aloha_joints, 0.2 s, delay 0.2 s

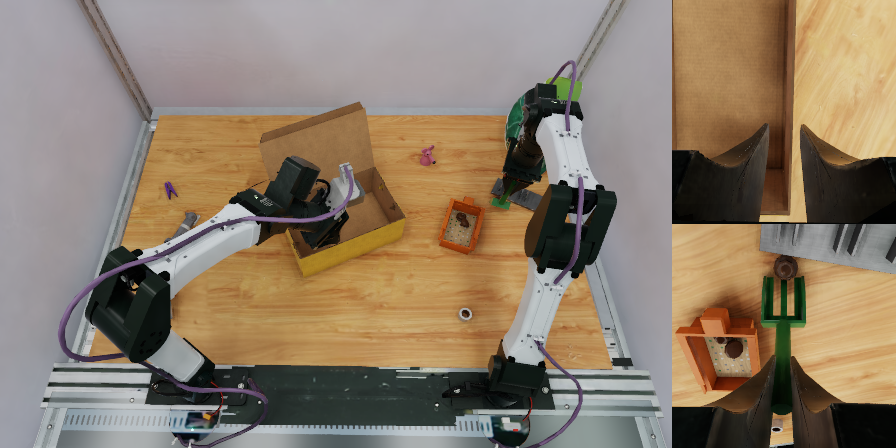R joints -9 124 115 -71 1 11, 425 -369 105, 17 -6 -98, -34 -94 0, 13. L joints -37 90 65 -26 21 20, 287 31 133, 27 -65 -71, -91 -42 5, 23. Camera -162 10 956, 50 2 -87, 1 -100 -1
[-0.641, 1.564, 1.142, -0.446, 0.368, 0.344, 0.26, -0.163, 2.159, 2.004, -1.231, 0.020, 0.188, 0.15]

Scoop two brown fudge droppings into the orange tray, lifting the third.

[-0.641, 1.564, 1.142, -0.446, 0.368, 0.344, 0.27, -0.163, 2.167, 2.082, -1.308, 0.019, 0.182, 0.00]
